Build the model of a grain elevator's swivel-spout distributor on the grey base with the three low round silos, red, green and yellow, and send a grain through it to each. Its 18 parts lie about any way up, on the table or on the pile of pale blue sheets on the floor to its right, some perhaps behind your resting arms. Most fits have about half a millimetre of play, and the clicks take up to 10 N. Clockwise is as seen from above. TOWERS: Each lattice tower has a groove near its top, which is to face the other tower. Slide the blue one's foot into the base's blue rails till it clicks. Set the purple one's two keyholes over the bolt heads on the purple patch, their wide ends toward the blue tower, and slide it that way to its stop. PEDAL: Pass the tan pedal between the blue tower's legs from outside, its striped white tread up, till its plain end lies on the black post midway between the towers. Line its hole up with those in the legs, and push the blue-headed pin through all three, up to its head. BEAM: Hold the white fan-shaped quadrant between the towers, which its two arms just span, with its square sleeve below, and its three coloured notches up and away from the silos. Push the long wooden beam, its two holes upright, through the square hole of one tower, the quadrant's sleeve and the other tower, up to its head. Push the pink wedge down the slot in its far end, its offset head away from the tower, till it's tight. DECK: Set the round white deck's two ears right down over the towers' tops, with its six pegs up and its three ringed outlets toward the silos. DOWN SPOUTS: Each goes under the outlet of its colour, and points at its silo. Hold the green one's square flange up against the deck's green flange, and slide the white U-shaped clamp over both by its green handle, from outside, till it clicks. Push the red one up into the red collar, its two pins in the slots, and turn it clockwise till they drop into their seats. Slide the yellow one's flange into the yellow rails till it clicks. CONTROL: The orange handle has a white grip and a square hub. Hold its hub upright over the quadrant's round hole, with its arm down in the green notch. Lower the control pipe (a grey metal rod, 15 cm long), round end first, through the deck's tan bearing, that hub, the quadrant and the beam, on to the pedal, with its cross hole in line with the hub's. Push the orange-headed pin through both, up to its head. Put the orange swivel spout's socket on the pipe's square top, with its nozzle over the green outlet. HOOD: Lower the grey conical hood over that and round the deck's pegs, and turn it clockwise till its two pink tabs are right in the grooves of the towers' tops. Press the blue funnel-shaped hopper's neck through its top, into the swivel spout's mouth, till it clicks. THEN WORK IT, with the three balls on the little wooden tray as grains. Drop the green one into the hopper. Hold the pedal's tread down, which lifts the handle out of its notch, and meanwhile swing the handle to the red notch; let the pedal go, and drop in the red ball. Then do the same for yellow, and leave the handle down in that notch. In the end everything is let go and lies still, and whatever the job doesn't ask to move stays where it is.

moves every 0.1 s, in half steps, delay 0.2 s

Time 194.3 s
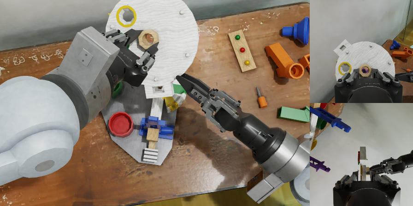C577 R506653298422489561476414454029e627612209 L493646313538570561578512439031e386570230

R487496513
R486496511
R487496513
R487496513
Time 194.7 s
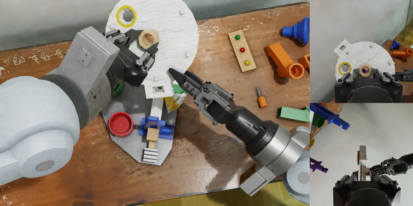C577 R503653301422489561476414454029e625614211 L493646312538570561578512439031e386570230

R489494513
R494494508500502502471
R498494506500502502471
R498496502500500500481
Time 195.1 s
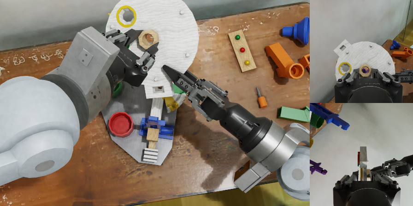C577 R501653303422489562476414454024e624615213 L493646312538570561578512439031e386570230

R500500502500500500493
R500500502500500500492
R500500502500500500492
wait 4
L500500500500498500516
L500500500500498500516
L500500500500500500515
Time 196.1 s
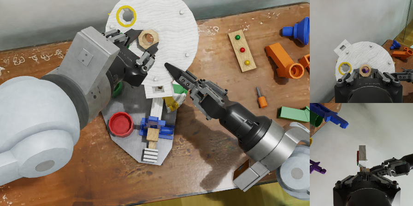C577 R500652303422488562477414454008e624615213 L493646313538570561578512439031e386570230

R498494498 L498504498500500502505
R498494498 L498506498
R498494498 L496506498
R498496498 L496506500
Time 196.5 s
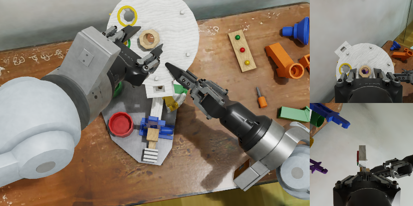C577 R501653303422489562476414455008e624615213 L494646313538569562578512439046e386569230

R498496500 L496506500
L496506500
L496506500
L496506500
L496506500
L498504498
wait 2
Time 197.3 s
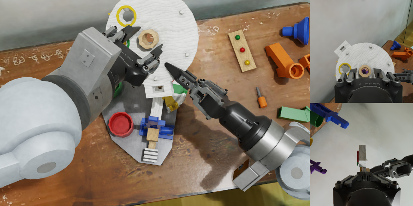C577 R500652303422489562476414454008e624615213 L494646313537569562578512439046e386569229

hold
L489482481
L478460461
L480458469
L469482473504500496500
L449506470504500494500e451514440
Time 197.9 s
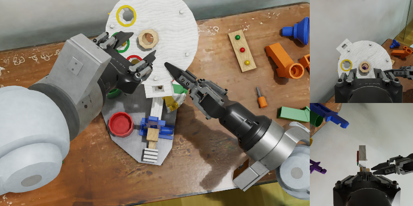C577 R500652303422488562476414454008e624615213 L491642308537570561579512439046e383569225

L451512470502498494500e457512444
L451518480504498496505
L443524489506500494505
L433536491504498494500
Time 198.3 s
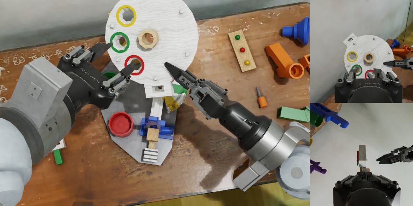C577 R500652303422488562476414454008e624615213 L482642304538567564579512440046e374571215

L433538491504498494500
L435536491504498494500
L434536493502496494500
L460522496
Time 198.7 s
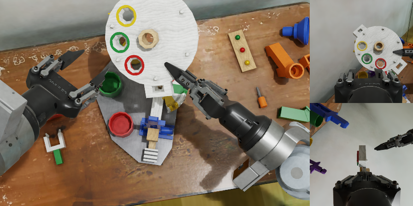C577 R500652303422488562476414454008e624615213 L469648303541562567580511441050e366579203

R487498489496492496492 L459522490502498496500
R477496477492484492492 L447526485506500496500
R475492473492482490492e508486492 L433538479502498494500
R487494487496490494492e506496492 L461524486
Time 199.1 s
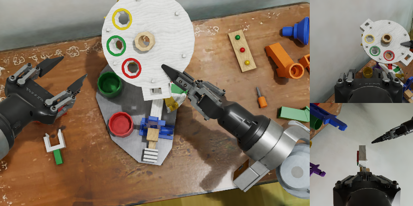C577 R498652301420491559477413455008e624614214 L459653301541559569581511442050e362586192

R485492485496488494492 L459520484502498496500
R477500473492484490492 L451522474506498496500
R471492471494482490492 L438534467504496494500
R481492483496488494492 L467522478
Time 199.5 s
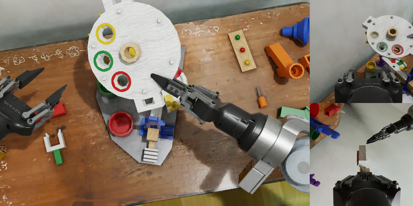C577 R494651297413498550477412457008e625612213 L449658298543557570581510443050e359593179

R481496483496488494492 L465520474502498496500
R475498475494484490492 L456520464504500496500
R468494469492482490492 L446528455502496494500
R481492483496490494492 L467516474e509506447
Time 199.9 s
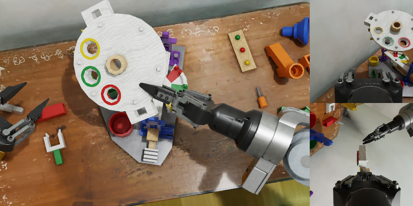C577 R489650292408505540477412458008e625609214 L440662292544554572582510443050e359600164

R483494485496488494492 L470514469504498496500e511496447
R479498479492484492492 L464516456506500496500
R477494481492482490492 L451526442504498494500
R488496493496488494492 L468514467
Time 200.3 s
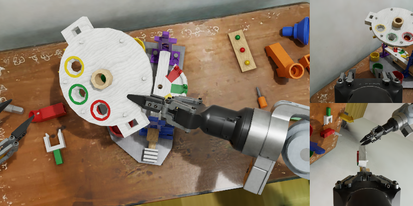C577 R484649287405511529478411460008e624607216 L433666285544551574583508444050e362604151

R492496498496490494492e492500510 L461520476502496496500
R492500492494484490492e491500514 L455526470506498494500
R488496493492482490492 L438540463504496494500
R494498502496490494492 L459526476e507486480
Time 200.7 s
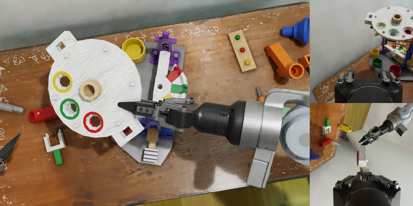C577 R481648283403517518477410462008e622605219 L426669277546547576583507445050e366605139

R500500508 L459526480502498498500e503482488
R502502504 L453530476506498496500
L436546467504496496500
L459534476
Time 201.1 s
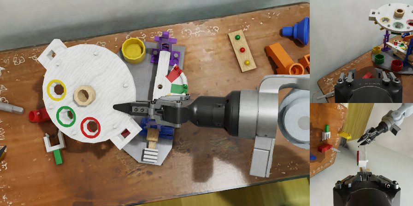C577 R479647283403521511477410463008e620605222 L417674272547543577584506446050e368603133

R502504502 L461534478502498496500
R502504502 L457536474506500494500
L440552469506496494500e494494508
L461534480502496496500e494492510
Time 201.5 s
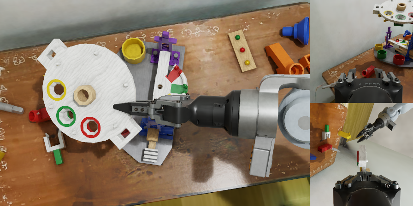C577 R479647283403521511477410463008e620605222 L409681267547539579585505447050e369603131

L469542475502498496500
L467546474508498494500
L457560470504496494500
L471542479502498496500
